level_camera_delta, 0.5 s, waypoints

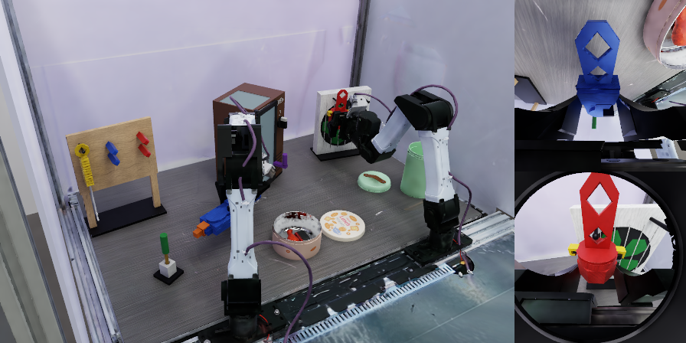R 289 693 1458, -29 -10 95, 96 1 29, 67. L -64 746 1024, -2 100 -2, 75 0 -67, 64. Camera 853, 0 52 85, 100 0 0

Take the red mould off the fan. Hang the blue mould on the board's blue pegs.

R499498500501499500459 L500500500500500500459
